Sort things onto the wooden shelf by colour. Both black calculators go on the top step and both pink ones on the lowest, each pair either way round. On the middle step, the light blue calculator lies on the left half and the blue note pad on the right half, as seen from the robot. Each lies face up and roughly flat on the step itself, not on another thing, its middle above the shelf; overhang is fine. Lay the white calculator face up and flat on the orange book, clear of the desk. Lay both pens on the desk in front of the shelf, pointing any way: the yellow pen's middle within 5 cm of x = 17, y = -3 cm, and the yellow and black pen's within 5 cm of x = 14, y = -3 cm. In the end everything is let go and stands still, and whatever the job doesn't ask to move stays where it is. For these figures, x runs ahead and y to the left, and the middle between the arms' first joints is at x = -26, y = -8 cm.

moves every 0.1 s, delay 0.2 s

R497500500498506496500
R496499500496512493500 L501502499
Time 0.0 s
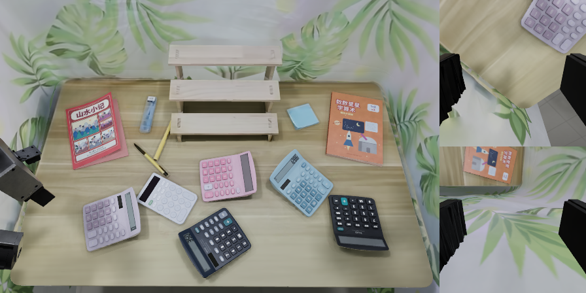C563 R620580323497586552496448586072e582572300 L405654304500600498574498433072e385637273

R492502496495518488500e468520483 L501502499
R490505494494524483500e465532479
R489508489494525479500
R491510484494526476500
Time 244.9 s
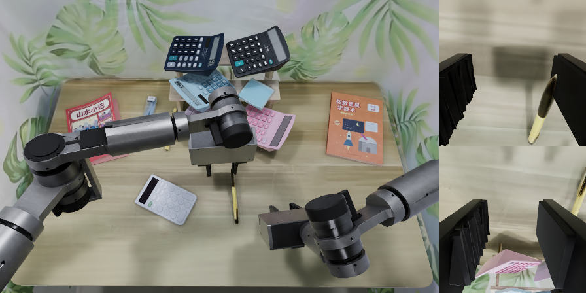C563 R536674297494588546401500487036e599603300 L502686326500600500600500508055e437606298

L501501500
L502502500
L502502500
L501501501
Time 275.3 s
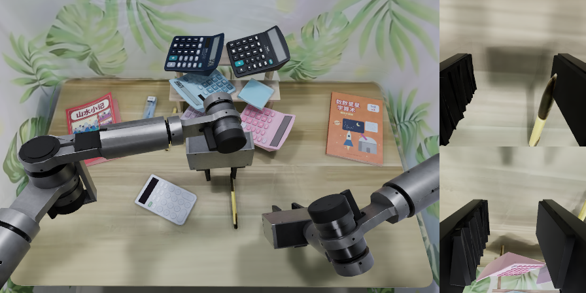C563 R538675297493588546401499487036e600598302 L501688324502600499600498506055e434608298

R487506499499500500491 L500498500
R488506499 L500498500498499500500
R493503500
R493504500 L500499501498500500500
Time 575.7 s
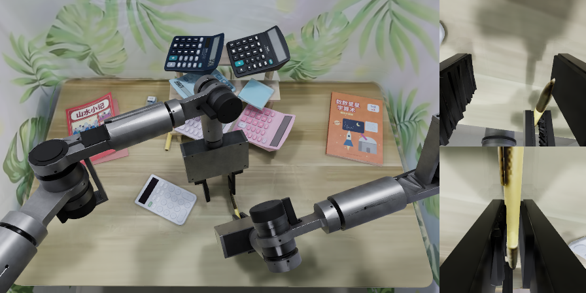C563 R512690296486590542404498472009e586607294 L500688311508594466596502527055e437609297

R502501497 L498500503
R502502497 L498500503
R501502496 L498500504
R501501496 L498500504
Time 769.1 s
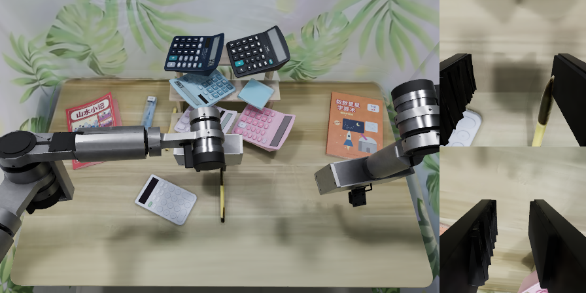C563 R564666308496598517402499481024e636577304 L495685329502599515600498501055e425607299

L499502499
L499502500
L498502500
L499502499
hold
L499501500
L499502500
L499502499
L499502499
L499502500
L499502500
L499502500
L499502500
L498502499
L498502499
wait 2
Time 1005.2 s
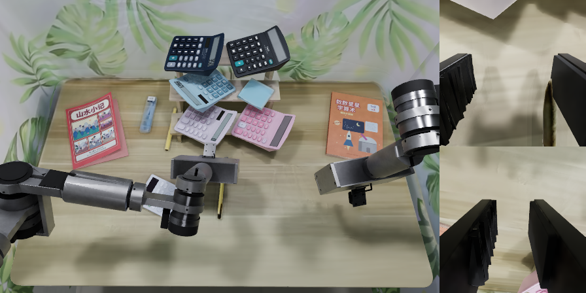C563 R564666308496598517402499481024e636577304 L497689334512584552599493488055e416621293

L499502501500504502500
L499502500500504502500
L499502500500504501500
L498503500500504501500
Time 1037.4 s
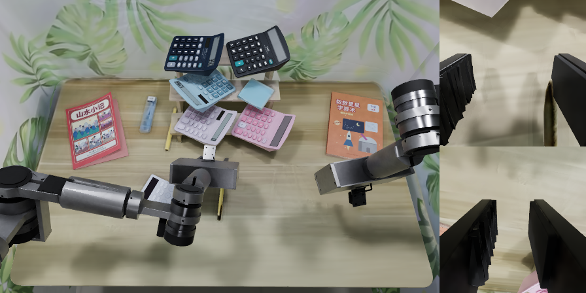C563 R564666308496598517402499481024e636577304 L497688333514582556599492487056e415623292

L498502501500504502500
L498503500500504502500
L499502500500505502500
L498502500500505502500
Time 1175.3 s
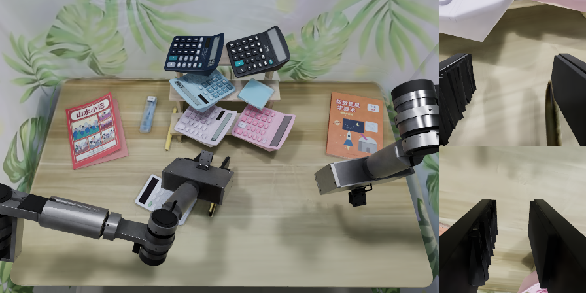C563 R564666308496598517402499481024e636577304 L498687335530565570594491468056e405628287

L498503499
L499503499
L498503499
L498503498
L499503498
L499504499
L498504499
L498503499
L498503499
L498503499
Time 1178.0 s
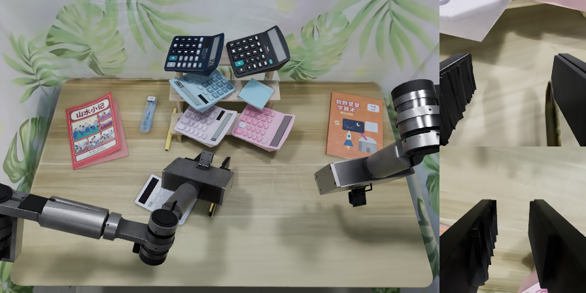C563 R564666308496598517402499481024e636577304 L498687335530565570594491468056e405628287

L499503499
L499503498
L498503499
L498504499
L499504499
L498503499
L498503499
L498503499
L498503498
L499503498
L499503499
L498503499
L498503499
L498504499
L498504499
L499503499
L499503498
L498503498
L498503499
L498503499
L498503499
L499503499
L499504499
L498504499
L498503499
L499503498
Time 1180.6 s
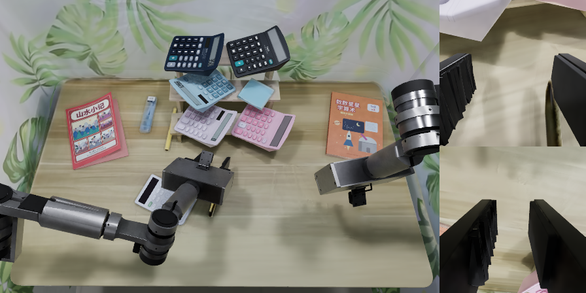C563 R564666308496598517402499481024e636577304 L498687335530565570594491468056e405628287

L498503498
L498503499
L498503499
L498503499
L499504499
L499504499
L498503499
L498503499
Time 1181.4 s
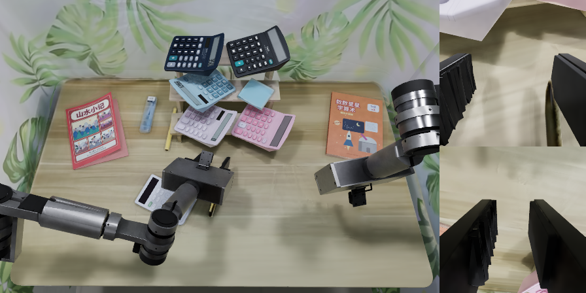C563 R564666308496598517402499481024e636577304 L498687335530565570594491468056e405628287

L498503499
L498503498
L499503498
L498503499
L498503499
L499504499
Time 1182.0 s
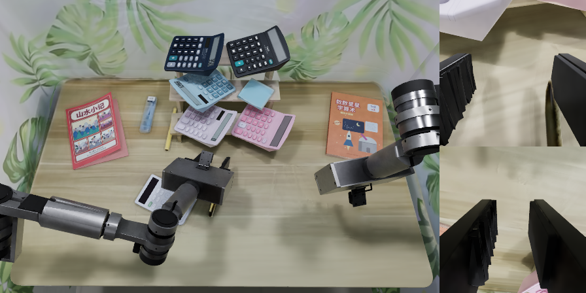C563 R564666308496598517402499481024e636577304 L498687335530565570594491468056e405628287

L499504499
L498503499
L498503498
L498503498
L498503499
L498503499
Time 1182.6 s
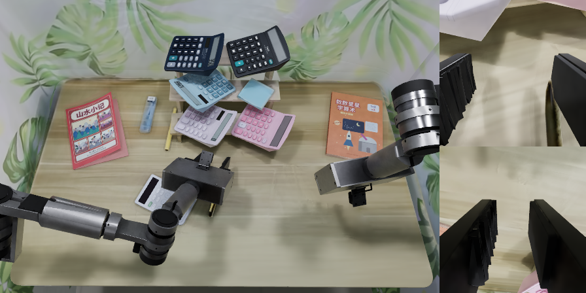C563 R564666308496598517402499481024e636577304 L498687335530565570594491468056e405628287

L499503499
L499504499
L498504499
L498503498
L498503499
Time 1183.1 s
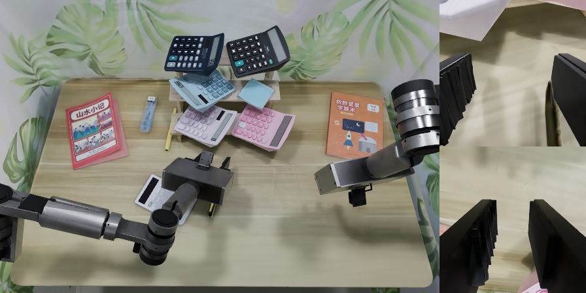C563 R564666308496598517402499481024e636577304 L498687335530565570594491468056e405628287

L499503499
L498503499
L498503499
L498503498
L498503499
L499503499
L499504498
L498504499
L498503499
L499503499
L499503499
L498503498
L498503498
L498503499
L498504499
L499504499
L499503499
L498503499
L498503499
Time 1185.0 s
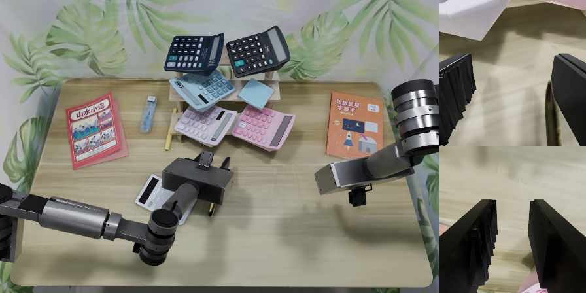C563 R564666308496598517402499481024e636577304 L498687335530565570594491468056e405629287

L498503498
L498503498
L499503499
L499503499
L498503499
L498504499
L498503499
L498503499
L499504498
L499503498
L498503499
L498503499
L498503499
L498504499
L499504498
L499503499
L498503499
L498503498
L499503499
L498503499
L498503498
L499504499
L499503499
L498503499
L498504499
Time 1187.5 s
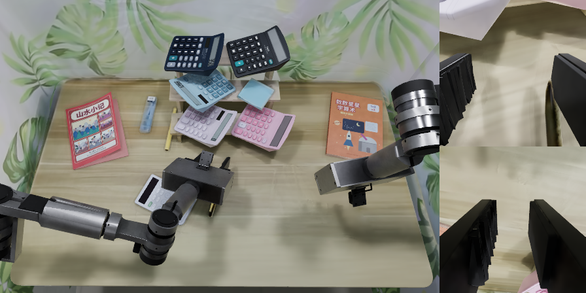C563 R564666308496598517402499481024e636577304 L498687335530565570594491468056e405629287

L498503498
L498503499
L499503499
L498503499
L498503499
L499503498
L499503499
L498503499
L498503499
L499503499
L499504498
L498504499
L498503499
L498503498
L498503499
L498503499
L499503498
L499504499
L498504499
L498503499
L498503499
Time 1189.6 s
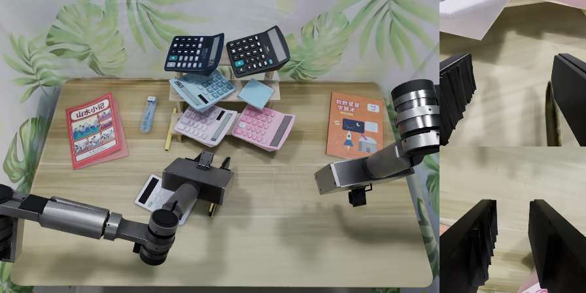C563 R564666308496598517402499481024e636577304 L498687335530565570594491468056e405629286

L498503499
L499503498
L499503498
L498503499
L498504499
L498504499
L499503499
L499503499
L498503498
L498503498
L498504499
L499503499
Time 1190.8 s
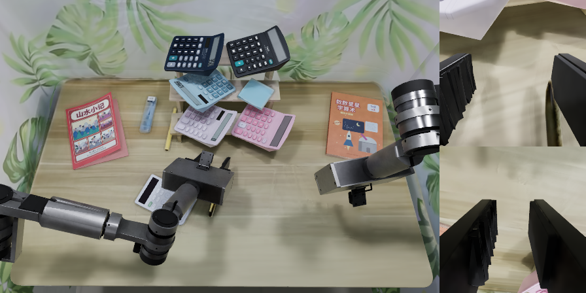C563 R564666308496598517402499481024e636577304 L498687335530565570594491468056e405629286

L499503499
L498503499
L498503498
L498504498
L498503499
L498503499
L499504499
L499503499
L498503499
L498503499
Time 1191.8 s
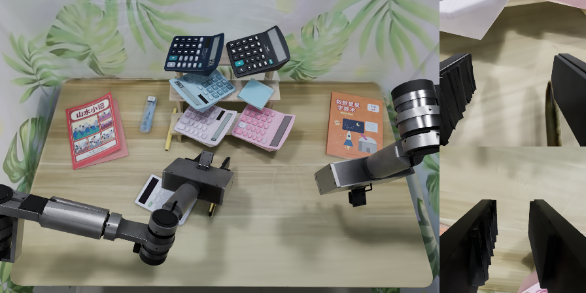C563 R564666308496598517402499481024e636577304 L498687335530565570594491468056e405629286

L498503498
L498504498
L499504499
L499503499
L498503499
L498503499
L498503499
L498504499
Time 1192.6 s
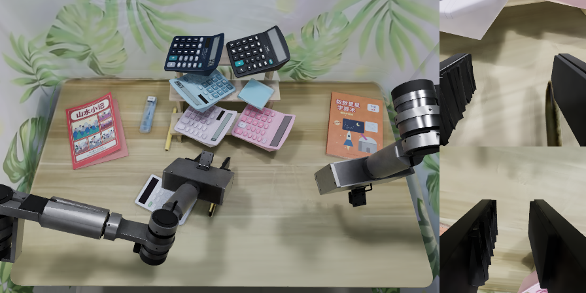C563 R564666308496598517402499481024e636577304 L498687335530565570594491468056e405629286

L499503498
L499503498
L498503499
L498503499
L498503499
L499503499
L499504499
L498503498
L498503499
L498503499
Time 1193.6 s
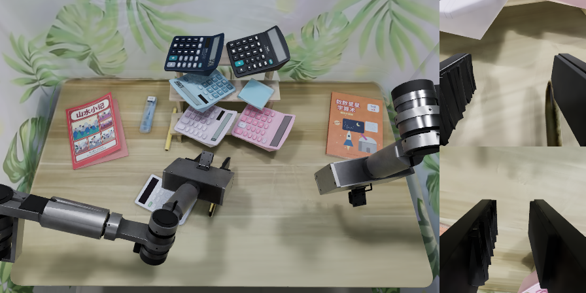C563 R564666308496598517402499481024e636577304 L498687335530565570594491468056e405629286

L498503498
L499504499
L499503499
L498503499
L498503499
L498503498
L498503499
L498503499
L499504498
L499504499
L498503499
L498503499
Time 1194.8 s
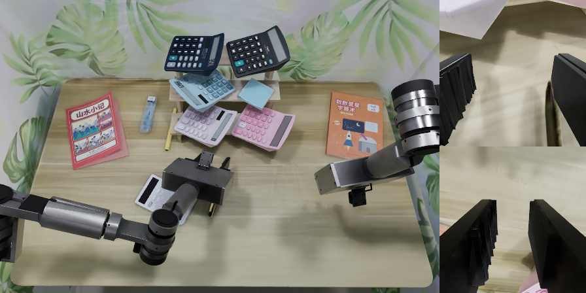C563 R564666308496598517402499481024e636577304 L498688335530565570594491468056e405629286

L499503499
L498503498
L498503498
L499504499
L499503499
L498503499
L498504499
L498503498
L498503499
L498503499
L499503498
L499504499
L498503499
L498503499
L499503499
L498503499
L498503499
L498503499
L498503498
L499503498
L499504499
L499504499
L498503499
L498503499
L498503499
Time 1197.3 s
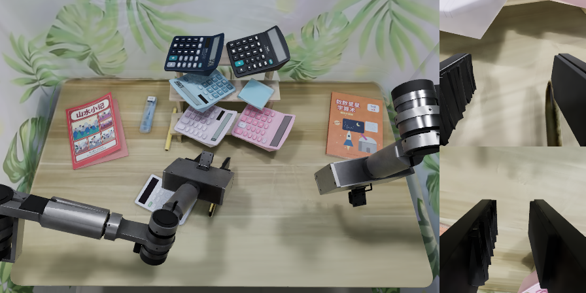C563 R564666308496598517402499481024e636577304 L498688336530565570594491468056e405629286

L498503499
L498503499
L498503498
L498503498
L499503499
L499504499
L498503499
L498503499
L498503499
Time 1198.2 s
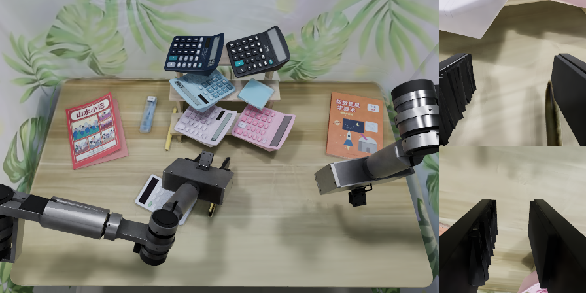C563 R564666308496598517402499481024e636577304 L498688336530565570594491468056e405629286

L498503499
L499503499
L499503498
L498503498
L498503499
L499504499
L499504499
L498503499
L498503499
L498503498
L498503499
L499503499
L499503498
L498503499
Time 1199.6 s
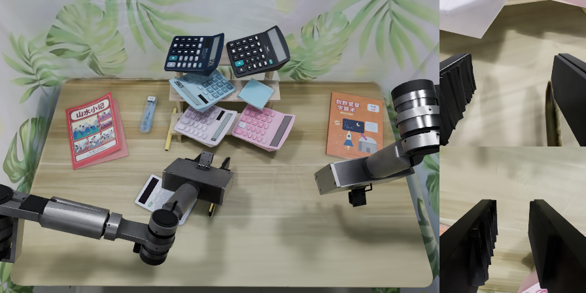C563 R564666308496598517402499481024e636577304 L498688336530565570594491468056e405629286

L498503499
L498503499
L499504499
L499504498
L498503498
L498503499
L498503499
L498503499
L499503499
L499503498
L498503499
L498504499
L498503499
L499503499
L499504498
L498503499
L498503499
L498503498
L499503499
L499503499
L498503498
L498503499
L498503499
L498503499
L499503499
L499504498
L498504499
L498503499
L498503499
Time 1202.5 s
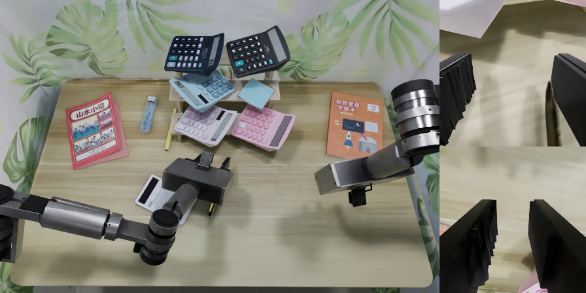C563 R564666308496598517402499481024e636577304 L498688336530565570594491468056e405629286

L498503499
L499498498
L498494499
L499494499
L500493500
L499495499500498500500
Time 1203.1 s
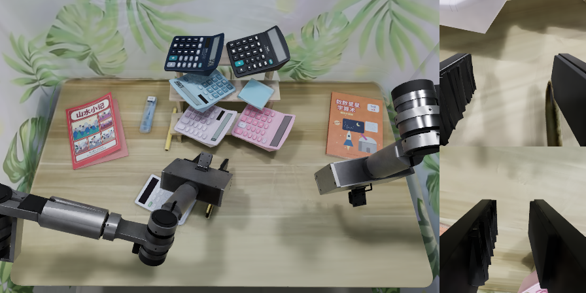C563 R564666308496598517402499481024e636577304 L497688335528566569594494467056e405628287

L499498498501496500500
L500499497501496500500
L501499497500497500500
hold
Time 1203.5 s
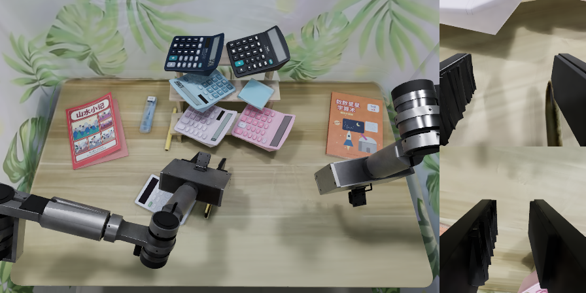C563 R564666308496598517402499481024e636577304 L496687334525566571595495471056e406629287

L500500498500498499500
L499500498500496499500
L499500498500495500500
L500499498500495500500
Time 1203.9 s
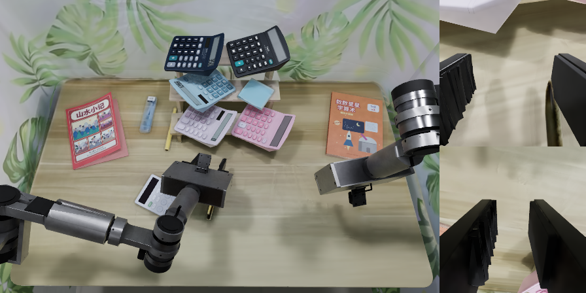C563 R564666308496598517402499481024e636577304 L495687334522566572597495475056e408630286

L501499498
L500500498501497500500
L499501498501494500500
L500502498500495500500
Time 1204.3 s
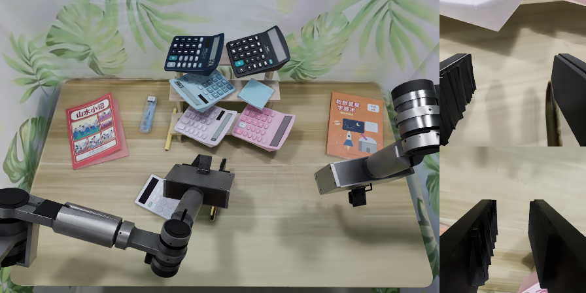C563 R564666308496598517402499481024e636577304 L495686333518565574598495481056e411631285

L501502499
L500502499
hold
hold
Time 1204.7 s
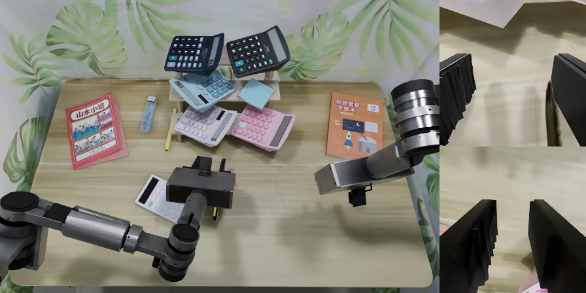C563 R564666308496598517402499481024e636577304 L495687333514565575599495486056e414633285

hold
hold
hold
L500501500
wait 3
L500503501
L500503501
L500502500
L500502500
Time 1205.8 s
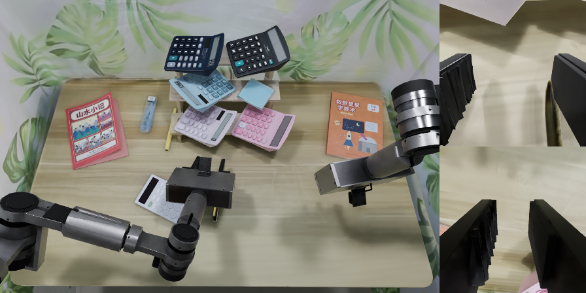C563 R564666308496598517402499481024e636577304 L495687333513565575599495487056e414633284

hold
L500502500
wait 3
L499502500
L499502500
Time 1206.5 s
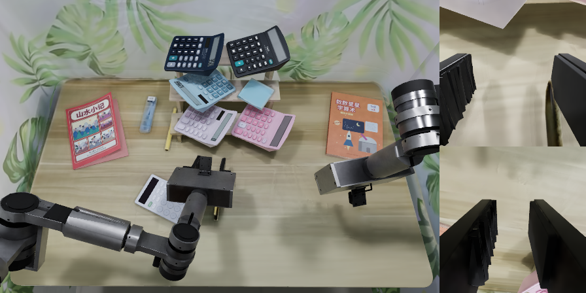C563 R564666308496598517402499481024e636577304 L495687333514564575599494487056e414633284

hold
L500502500500501500500
L500502500500502500500
L499502500500503501500
L499502500500503501500
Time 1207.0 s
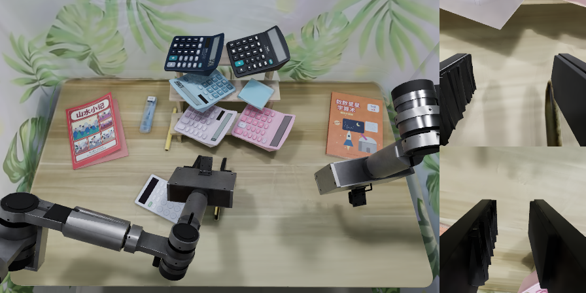C563 R564666308496598517402499481024e636577304 L496687334515564575599493486056e414633284

L499502500500503501500
L499503500500503501500
L499503500500503501500
L499502500500503502500
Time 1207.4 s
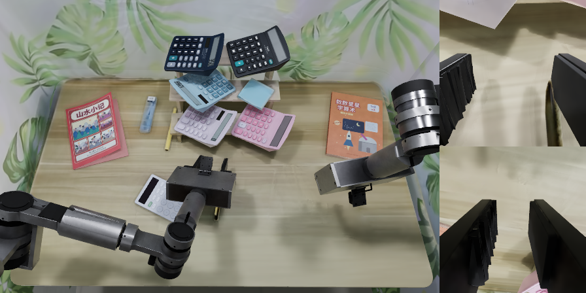C563 R564666308496598517402499481024e636577304 L497687333519564575598491483056e412632285

L499502500500504502500
L499503501500504502500
L498503501500503502500
L499502500500504502500
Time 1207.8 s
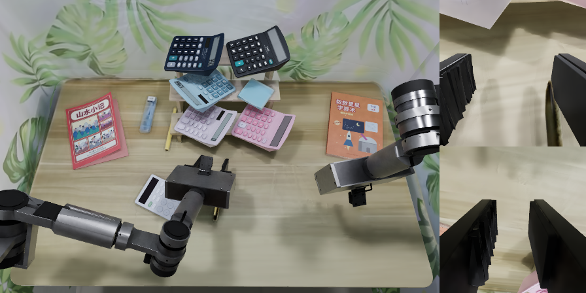C563 R564666308496598517402499481024e636577304 L497688333522564574597490479056e410632285

L498502500500504503500
L498502501501503503500
L499503501501504502500
L499503500500504502500
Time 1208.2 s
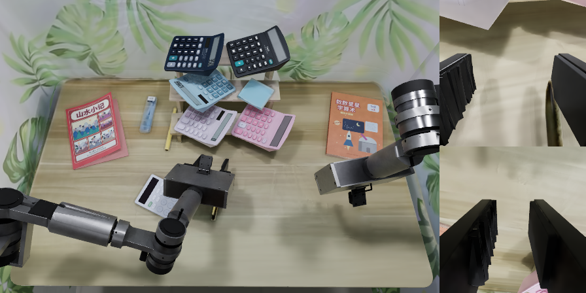C563 R564666308496598517402499481024e636577304 L497688334525564573597491476056e408631285

L498503500500503502500
L498502500500504503500
L498502501501504503500
L499503501501504502500
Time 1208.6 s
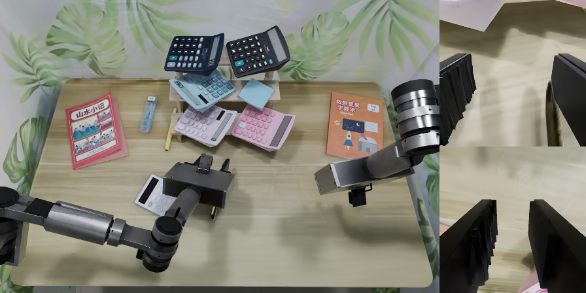C563 R564666308496598517402499481024e636577304 L498688334527564572596490472056e406630286

L499503500500504502500
L498503500500504502500
L498503500501504503500
L497502501501504503500
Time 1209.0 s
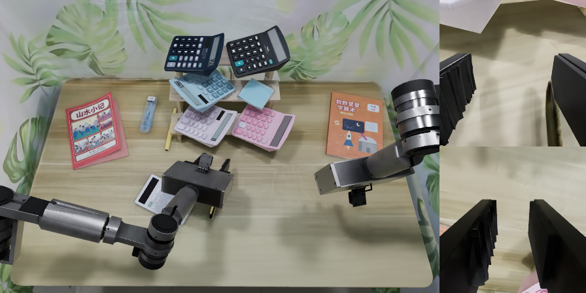C563 R564666308496598517402499481024e636577304 L498688334531564571594489469056e405629286

L498503500500504503500
L498503500501504503500
L499503501501504503500
L498503500501504503500
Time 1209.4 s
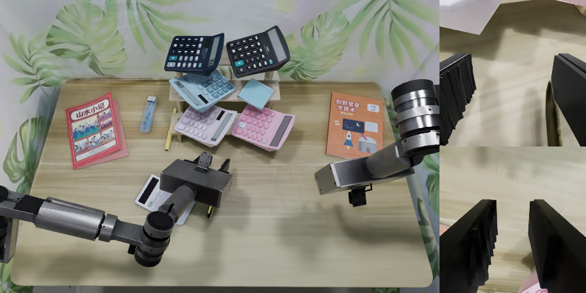C563 R564666308496598517402499481024e636577304 L498688334533564570593490465056e403628286

L498503500501504503500
L498503501501504503500
L498503500501504503500
L497503500501503503500
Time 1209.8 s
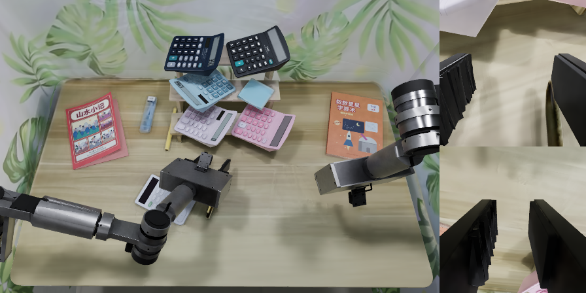C563 R564666308496598517402499481024e636577304 L499688334536563569592489462056e401627287

L497503500501502503500
L498503499501502503500
L498503500501502503500
L498503500500502503500
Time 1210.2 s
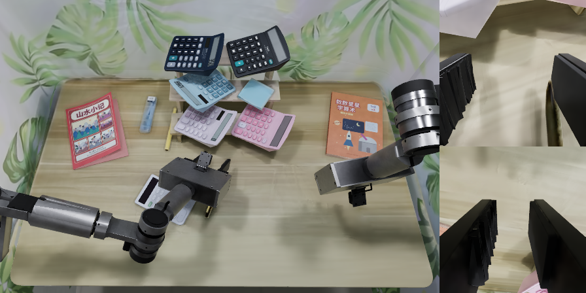C563 R564666308496598517402499481024e636577304 L499687335536563568592489461056e401627287

L498503499500502503500
L498503500501502503500
L498503500501502503500
L498503499501501503500
L498503499501501503500
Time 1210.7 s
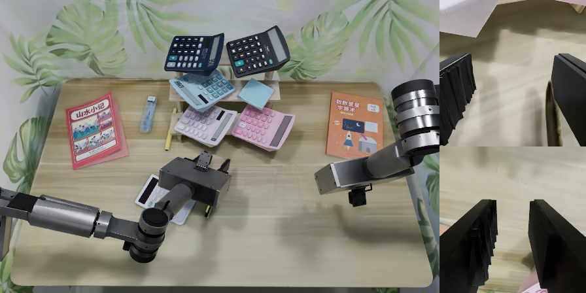C563 R564666308496598517402499481024e636577304 L498688335536564568592490461056e401627287

L499503500
L498503500
L498503500
L498503500
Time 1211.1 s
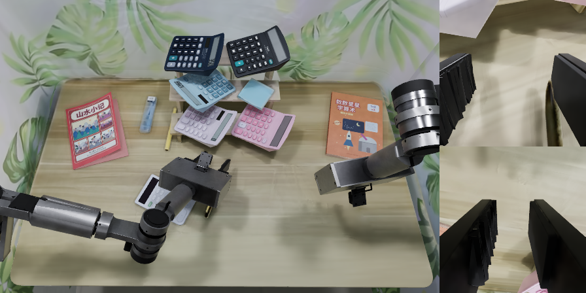C563 R564666308496598517402499481024e636577304 L499688335536564569592491461056e401627287

L497503499
L498503499500500502500
L498503499500499502500
L498503499501499502500
L498503499500498501500
L498503499
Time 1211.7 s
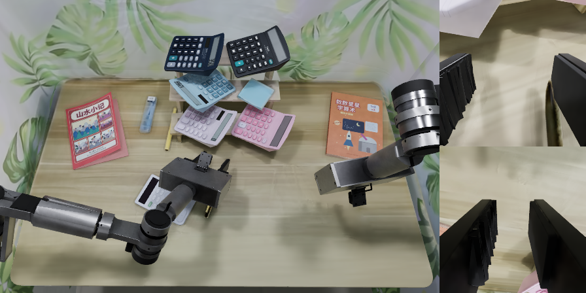C563 R564666308496598517402499481024e636577304 L498687335534563569592492462056e402628287

L498503499500498501500
L498503499
L499503498500499502500
L498503498500498502500
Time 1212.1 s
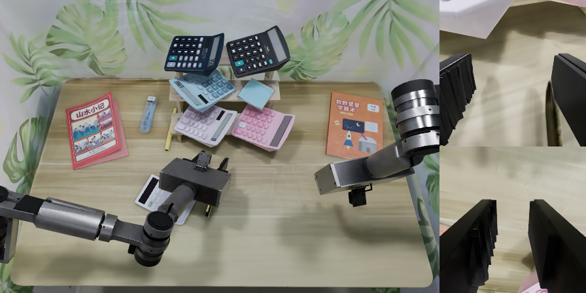C563 R564666308496598517402499481024e636577304 L497687335531563571594492466056e403628286

L498503498499498501500
L498503498499498500500
L499503498500498500500
L499503498500498501500
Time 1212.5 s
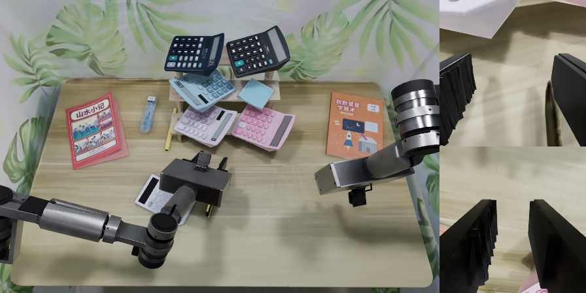C563 R564666308496598517402499481024e636577304 L496687335528563572595493469056e405629286

L499503498499497501500
L499503498
L499503498499498500500
L498503498499497500500
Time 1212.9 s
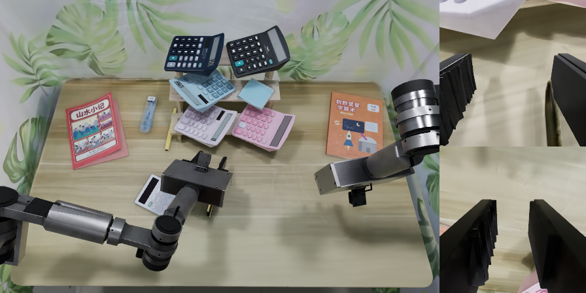C563 R564666308496598517402499481024e636577304 L496687335525563573596495472055e407630286

L499503498
L500503498499498500500
L499503498500497500500
L499502497500497500500
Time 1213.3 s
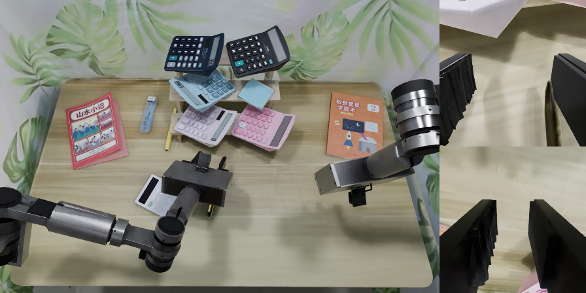C563 R564666308496598517402499481024e636577304 L496687335523563574597495475055e408630286

L498512493498497501500e506507495
L501504497499498500500
L501519490497496501500e510510492
L500505498
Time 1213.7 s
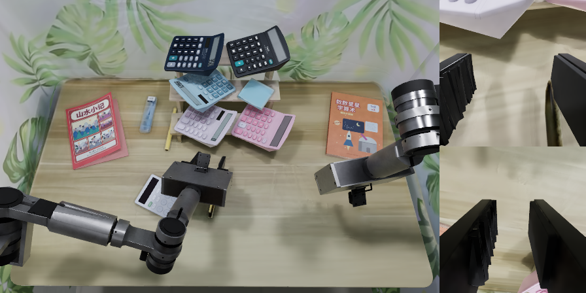C563 R564666308496598517402499481024e636577304 L495687335520563575597495478055e409631286

L500513493e504506496
L500503498
L500520491497499502500e505508493
L501503498
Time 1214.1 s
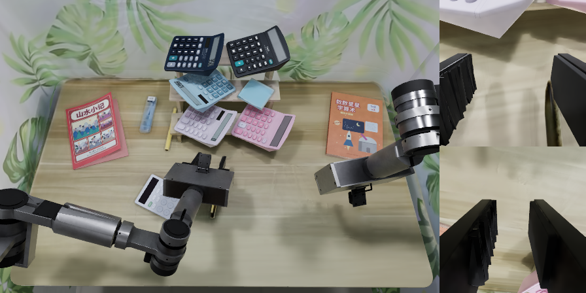C563 R564666308496598517402499481024e636577304 L495687335519563575598494480055e410631285

L501521490497500501500e505508493
L500500500500500500500
L500500500500500500500
L501495500
